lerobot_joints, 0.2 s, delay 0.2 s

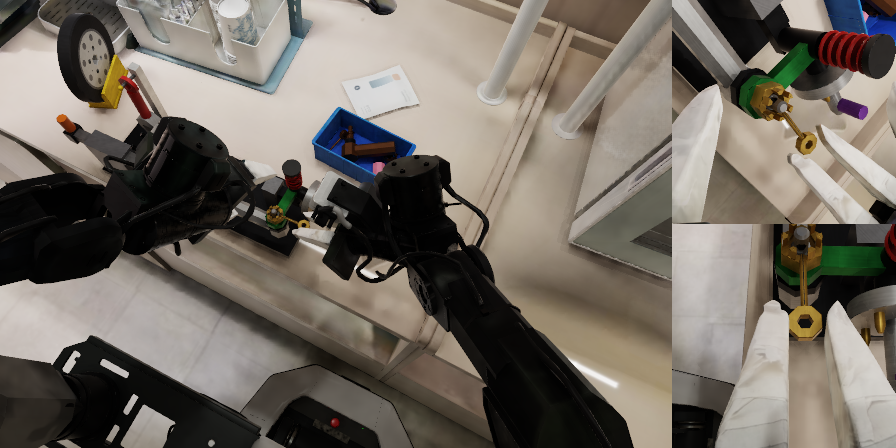R joints 43 144 -105 4 39 -30, 343 155 126, -1 84 -54, 100 1 1, 15. L joints -21 95 -46 4 8 -80, 333 232 170, 63 -9 -77, 67 -44 59, 79. Camera 145 13 695, 35 17 -92, 44 -90 0
{"right_j1.pos": 43.2, "right_j2.pos": 144.1, "right_j3.pos": -104.6, "right_j4.pos": 4.4, "right_j5.pos": 38.8, "right_j6.pos": -30.2, "right_grip.pos": 15, "left_j1.pos": -20.6, "left_j2.pos": 94.9, "left_j3.pos": -46.4, "left_j4.pos": 4.2, "left_j5.pos": 8.4, "left_j6.pos": -80.2, "left_grip.pos": 80}

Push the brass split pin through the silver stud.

{"right_j1.pos": 44.2, "right_j2.pos": 146.2, "right_j3.pos": -109.3, "right_j4.pos": 6.5, "right_j5.pos": 38.1, "right_j6.pos": -28.8, "right_grip.pos": 0, "left_j1.pos": -20.6, "left_j2.pos": 94.9, "left_j3.pos": -46.4, "left_j4.pos": 4.2, "left_j5.pos": 8.4, "left_j6.pos": -80.2, "left_grip.pos": 82}
